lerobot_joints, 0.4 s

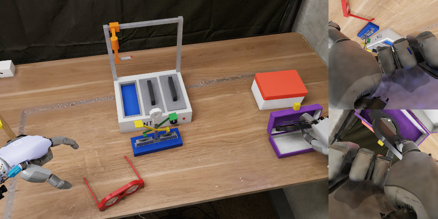R joints -83 -21 34 -98 -82 34 -25, 455 -440 110, 68 -6 -73, -72 10 -69, 8, tips -57 -152 226, -55 -169 228, -30 -142 132, -9 -144 128, 10 -152 121. L joints 86 62 -23 -108 6 -26 -26, 429 261 192, -7 -41 -91, 98 -19 1, 92, tips -69 121 215, -70 230 215, -24 158 120, -4 160 116, 15 165 107. Camera 37 98 885, 59 -13 -79, -22 -98 0
{"right_j1.pos": -83.0, "right_j2.pos": -20.8, "right_j3.pos": 33.9, "right_j4.pos": -98.1, "right_j5.pos": -81.9, "right_j6.pos": 34.4, "right_j7.pos": -25.0, "right_grip.pos": 9, "right_thumb_x.pos": -56.9, "right_thumb_y.pos": -152.2, "right_thumb_z.pos": 225.8, "right_index_x.pos": -55.5, "right_index_y.pos": -168.9, "right_index_z.pos": 227.6, "right_middle_x.pos": -30.1, "right_middle_y.pos": -142.0, "right_middle_z.pos": 132.0, "right_ring_x.pos": -9.4, "right_ring_y.pos": -144.5, "right_ring_z.pos": 128.3, "right_little_x.pos": 9.8, "right_little_y.pos": -151.6, "right_little_z.pos": 120.6, "left_j1.pos": 86.3, "left_j2.pos": 61.5, "left_j3.pos": -23.1, "left_j4.pos": -108.2, "left_j5.pos": 6.4, "left_j6.pos": -26.4, "left_j7.pos": -26.0, "left_grip.pos": 96, "left_thumb_x.pos": -69.4, "left_thumb_y.pos": 120.6, "left_thumb_z.pos": 214.8, "left_index_x.pos": -70.4, "left_index_y.pos": 230.2, "left_index_z.pos": 215.4, "left_middle_x.pos": -24.5, "left_middle_y.pos": 157.6, "left_middle_z.pos": 119.8, "left_ring_x.pos": -3.6, "left_ring_y.pos": 159.6, "left_ring_z.pos": 116.1, "left_little_x.pos": 15.4, "left_little_y.pos": 165.4, "left_little_z.pos": 107.4}

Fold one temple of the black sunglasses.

{"right_j1.pos": -83.4, "right_j2.pos": -20.5, "right_j3.pos": 32.3, "right_j4.pos": -96.8, "right_j5.pos": -89.5, "right_j6.pos": 27.8, "right_j7.pos": -31.4, "right_grip.pos": 0, "right_thumb_x.pos": -56.9, "right_thumb_y.pos": -152.1, "right_thumb_z.pos": 225.9, "right_index_x.pos": -55.4, "right_index_y.pos": -168.6, "right_index_z.pos": 227.4, "right_middle_x.pos": -30.1, "right_middle_y.pos": -142.0, "right_middle_z.pos": 132.0, "right_ring_x.pos": -9.3, "right_ring_y.pos": -144.5, "right_ring_z.pos": 128.3, "right_little_x.pos": 9.8, "right_little_y.pos": -151.6, "right_little_z.pos": 120.6, "left_j1.pos": 86.2, "left_j2.pos": 61.4, "left_j3.pos": -22.9, "left_j4.pos": -108.1, "left_j5.pos": 6.5, "left_j6.pos": -26.4, "left_j7.pos": -25.9, "left_grip.pos": 99, "left_thumb_x.pos": -69.3, "left_thumb_y.pos": 120.8, "left_thumb_z.pos": 214.8, "left_index_x.pos": -70.2, "left_index_y.pos": 229.8, "left_index_z.pos": 215.5, "left_middle_x.pos": -24.5, "left_middle_y.pos": 157.7, "left_middle_z.pos": 119.7, "left_ring_x.pos": -3.6, "left_ring_y.pos": 159.7, "left_ring_z.pos": 116.0, "left_little_x.pos": 15.4, "left_little_y.pos": 165.5, "left_little_z.pos": 107.4}
